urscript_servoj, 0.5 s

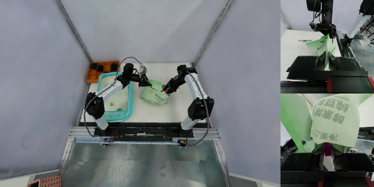R joints 5 96 90 -82 -38 42, 265 -160 233, -2 63 -78, -61 -63 -49, 20. L joints -32 100 80 1 64 8, 306 -58 279, -12 -98 -14, -98 10 15, 10. Camera -162 -7 970, 49 3 -87, 2 -100 -3
servoj([0.0868, 1.6681, 1.5712, -1.4395, -0.6716, 0.7359]) # right
rq_move(196) # right
servoj([-0.5530, 1.7432, 1.3976, 0.0247, 1.1206, 0.1443]) # left
rq_move(226) # left

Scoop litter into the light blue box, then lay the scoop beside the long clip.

servoj([0.1001, 1.6817, 1.5795, -1.3725, -0.6494, 0.7715]) # right
rq_move(255) # right
servoj([-0.5693, 1.7552, 1.4168, 0.0163, 1.0809, 0.1644]) # left
rq_move(254) # left
